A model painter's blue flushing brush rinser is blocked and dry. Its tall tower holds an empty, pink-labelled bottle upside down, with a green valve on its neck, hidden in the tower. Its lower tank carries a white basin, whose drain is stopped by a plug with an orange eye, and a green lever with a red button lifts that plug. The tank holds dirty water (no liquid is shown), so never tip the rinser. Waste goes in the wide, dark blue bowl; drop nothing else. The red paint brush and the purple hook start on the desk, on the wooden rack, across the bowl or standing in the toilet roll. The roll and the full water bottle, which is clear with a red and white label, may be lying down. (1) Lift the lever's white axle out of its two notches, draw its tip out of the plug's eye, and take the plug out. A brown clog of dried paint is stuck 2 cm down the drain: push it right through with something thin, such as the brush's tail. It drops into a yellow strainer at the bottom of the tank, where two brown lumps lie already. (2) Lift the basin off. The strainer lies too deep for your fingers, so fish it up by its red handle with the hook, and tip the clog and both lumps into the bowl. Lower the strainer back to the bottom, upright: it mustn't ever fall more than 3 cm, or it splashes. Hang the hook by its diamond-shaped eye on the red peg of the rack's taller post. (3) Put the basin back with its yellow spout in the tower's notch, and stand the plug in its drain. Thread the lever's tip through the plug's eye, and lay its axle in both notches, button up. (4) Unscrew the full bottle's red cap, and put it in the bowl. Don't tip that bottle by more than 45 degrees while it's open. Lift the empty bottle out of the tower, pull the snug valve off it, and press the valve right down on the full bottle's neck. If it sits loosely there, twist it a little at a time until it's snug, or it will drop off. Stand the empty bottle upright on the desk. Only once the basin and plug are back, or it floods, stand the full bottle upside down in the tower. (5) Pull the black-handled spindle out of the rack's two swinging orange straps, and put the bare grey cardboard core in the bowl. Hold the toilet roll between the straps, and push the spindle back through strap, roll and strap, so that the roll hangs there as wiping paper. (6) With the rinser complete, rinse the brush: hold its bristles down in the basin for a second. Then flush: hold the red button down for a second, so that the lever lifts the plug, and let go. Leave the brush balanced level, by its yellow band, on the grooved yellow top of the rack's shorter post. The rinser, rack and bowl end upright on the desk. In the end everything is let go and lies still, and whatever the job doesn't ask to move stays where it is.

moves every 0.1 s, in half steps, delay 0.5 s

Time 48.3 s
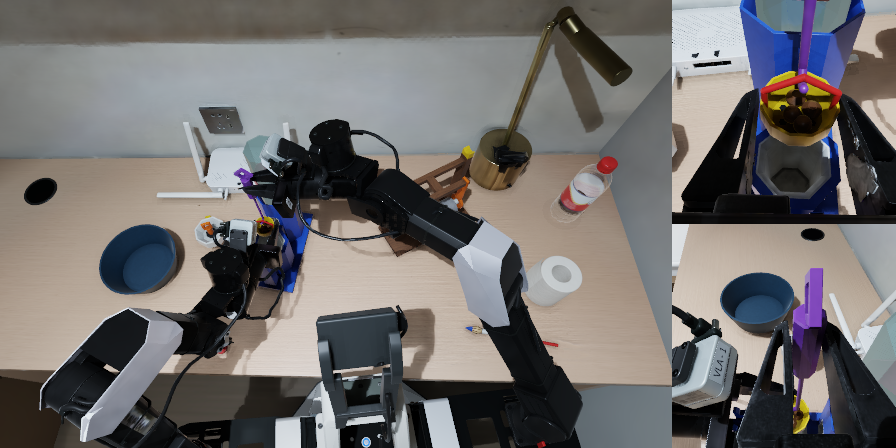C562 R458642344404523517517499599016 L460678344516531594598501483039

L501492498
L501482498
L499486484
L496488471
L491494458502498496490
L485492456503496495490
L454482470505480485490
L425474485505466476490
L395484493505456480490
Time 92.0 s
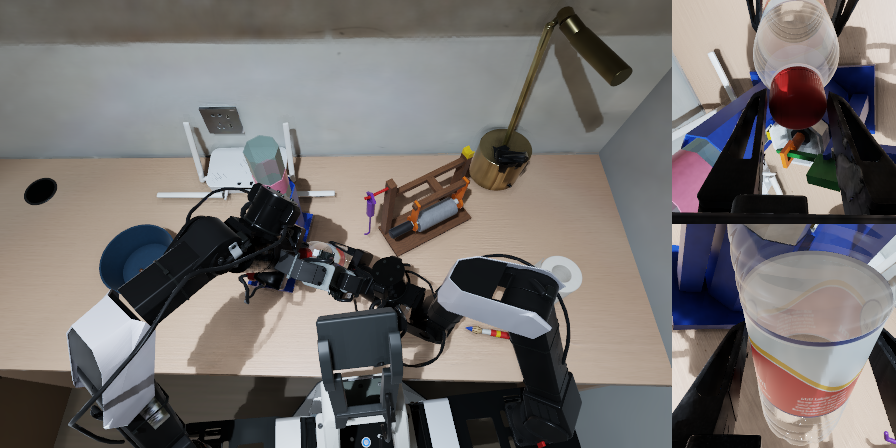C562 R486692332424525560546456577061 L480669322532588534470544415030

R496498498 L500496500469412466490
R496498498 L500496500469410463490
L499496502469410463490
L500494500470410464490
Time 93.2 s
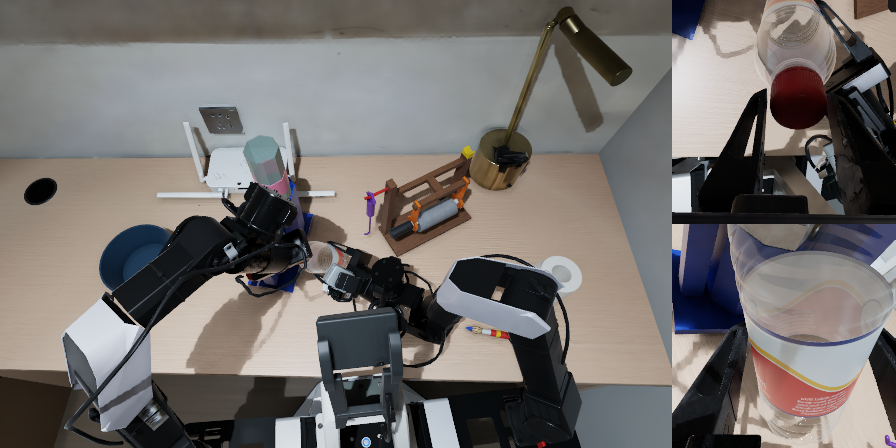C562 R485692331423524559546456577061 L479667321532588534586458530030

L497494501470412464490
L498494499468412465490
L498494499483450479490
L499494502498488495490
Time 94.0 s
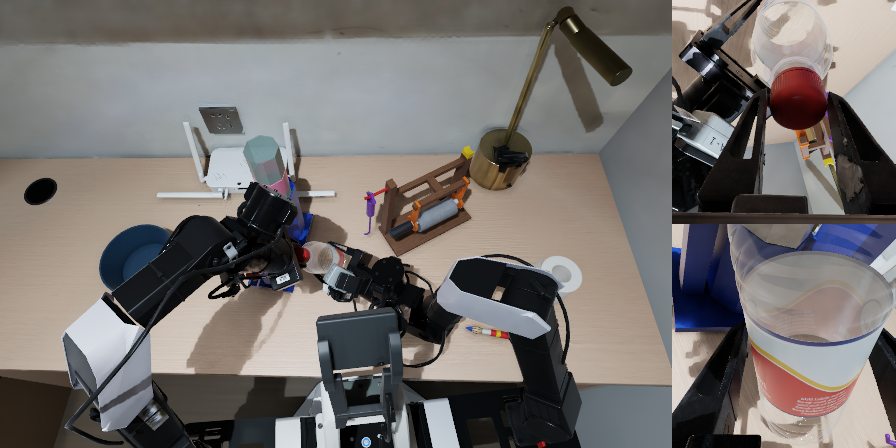C562 R486692331423524559546456577061 L479667321532588534466477591030

L500496500
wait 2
L494482493
L489466486
L459478499495490502490
L430500514489478504490
R486494483499488502490 L396530529485464508490
R475488464498478504490 L377544538482456511490
R463484447492468507490 L362552542479450512490
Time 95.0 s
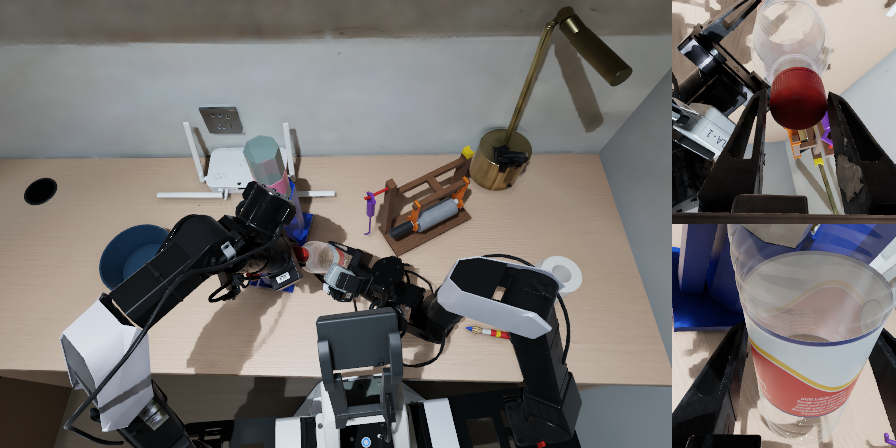C562 R486692331423524559546456577061 L478665321532588534463478590030

R455484440489464510490 L353554546479446512490
R453492434482464511490 L350560547481448513490
R452498432478462510490 L350564547483450512490
R451502429476462509490 L351566545485452508490
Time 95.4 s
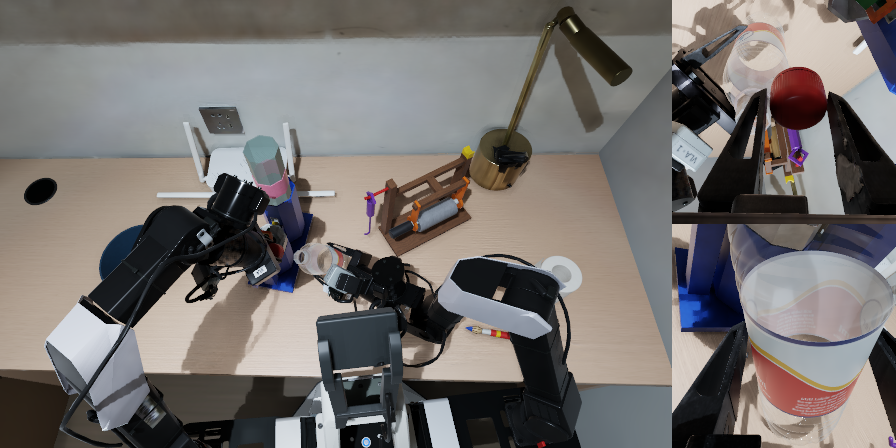C562 R485692329421525556542457580061 L465666323523592533451482585030

R452502432474462508490 L351568545488456508490
R454502432475462506490 L352570544491460505490
R457502436475464506490 L353572542494464504490
R461502442478468505490 L362570535495468502490
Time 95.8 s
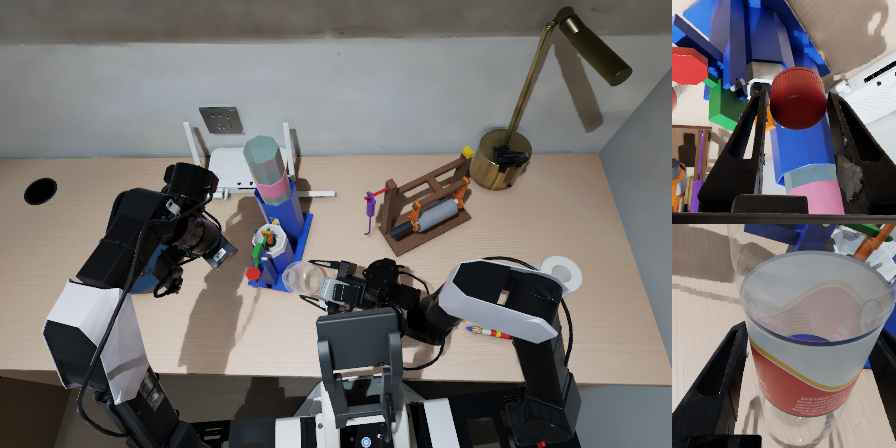C562 R476689317408523532524468592061 L439675331506596526427486567030

R467502447480472504490 L373568531498474499490
R472502456481474502490 L392562525501480498490
R476502460484476501490 L403558519501482498490
R486522478491486500490 L433560511501488498490
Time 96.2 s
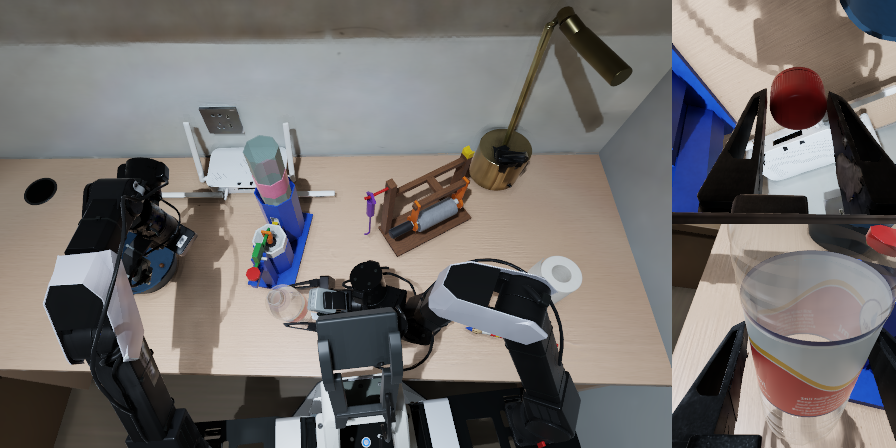C562 R468689304402520503500486599061 L413686339495598521413486546030

R495542491496494500490 L455568506499494497490
R500550496 L481570498
R502546496 L492568498
R500524496 L500558496
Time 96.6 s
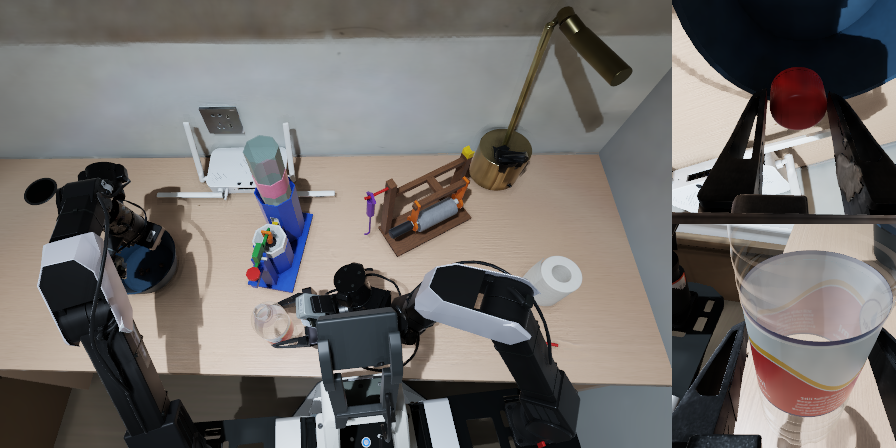C562 R462688295403516482482499598061 L391697346491597521407485532030

R499512497 L502550496
R502512496499500497524 L501530498
R502512496497500497524 L501514498
R503518495496498494517 L501508498
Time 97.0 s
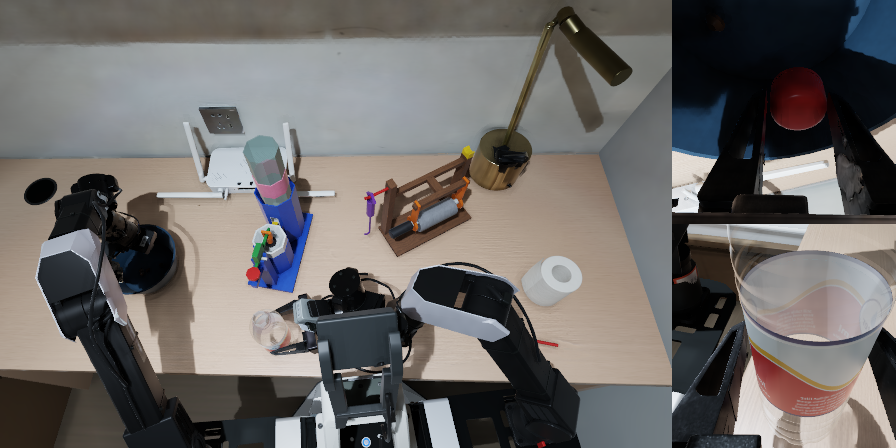C562 R461694293403515478478501598061 L383708348491597522405485528030

R504532491493498490500 L501508498
R503528493495498491500 L501508498
R502520496496498494500 L501508498
R502512496 L501506498
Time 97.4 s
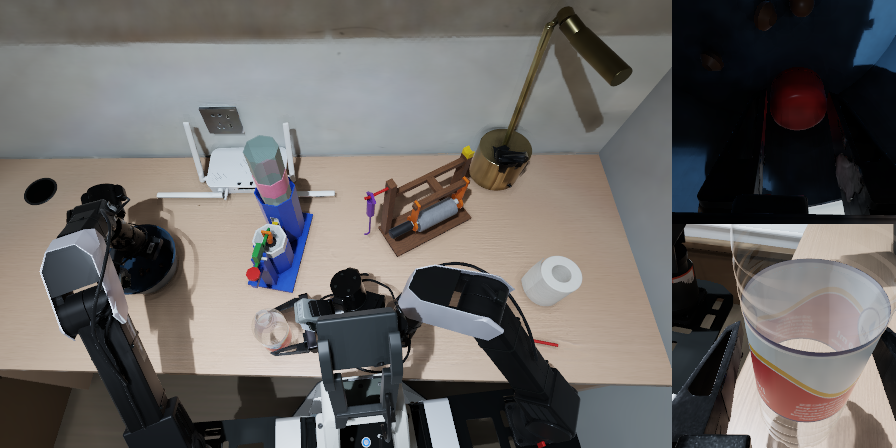C562 R460693294403512479479499598074 L383715347492597521405486528030

R501506498 L501506498497500501514
L501506498497500501512
L501506498500500500509
hold
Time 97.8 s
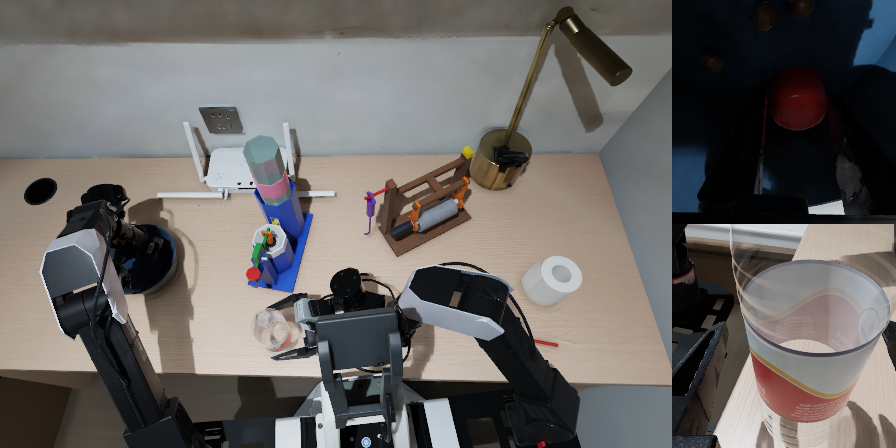C562 R461694293403513478478500598083 L383715347492597522405486528030

hold
hold
hold
hold
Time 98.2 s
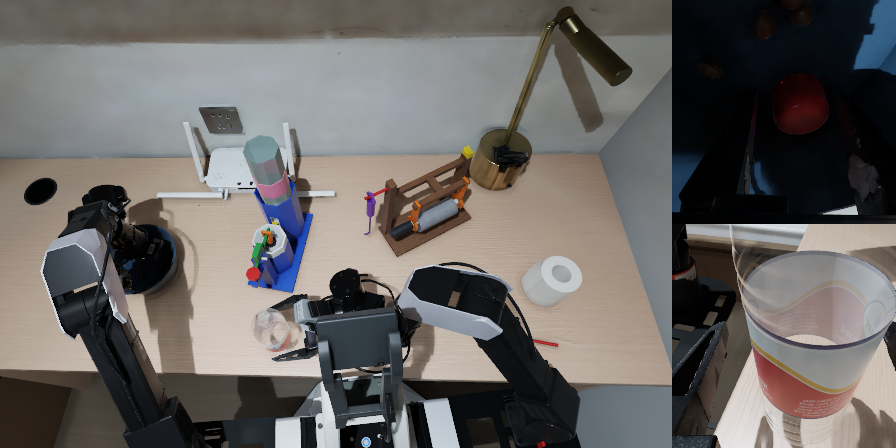C562 R461695293403514478478501598083 L383716347491597521405485528041

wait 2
R523494506 L499470502
R547488513502502501500 L501440503
R567482518 L498424508
R573478523 L498422508506500501500
R556476535505512503500 L497442505
R535472549512524503500 L497460505
